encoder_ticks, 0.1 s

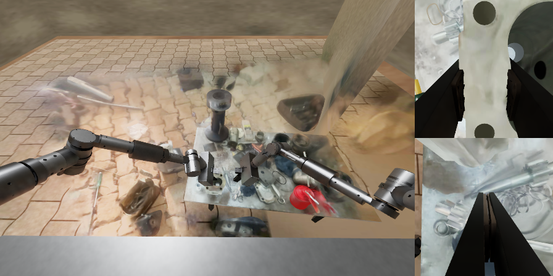R joints 133 -88 -123 -47 68 62 -65, 536 -150 82, 0 41 -91, 100 -7 -4, 0. L joints 23 100 6 -52 -71 29 15, 548 -30 96, 18 -35 -92, -97 6 -21, 24. Torso joints 15. Base. Camera 85 2 919, 67 1 -74, 1 -100 0
3563,1052,647,1514,2827,2749,1308,0,2308,3180,2113,1461,1241,2377,2219,24,15,0,0,2048

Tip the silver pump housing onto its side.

3571,1039,645,1538,2828,2740,1300,0,2308,3172,2128,1439,1328,2368,2140,0,15,0,0,2048
